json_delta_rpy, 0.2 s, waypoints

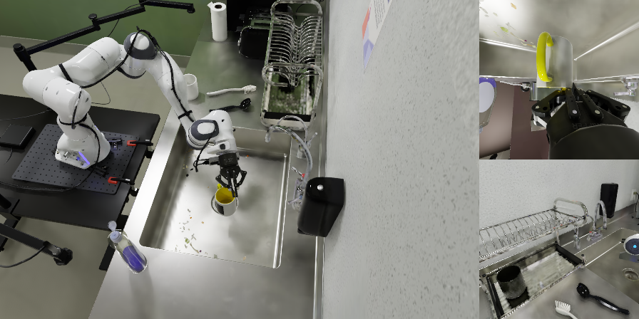R 632 -102 40, 33 -84 -43, 93 37 -1, 8. Camera 751 -725 1194, -9 56 -82, 99 16 0

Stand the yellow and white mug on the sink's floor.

{"arm": {"position": {"x": 17.1, "y": -35.1, "z": -12.0}, "rotation": {"roll": -1.1, "pitch": -0.9, "yaw": -5.8}, "grip": 0.00}}
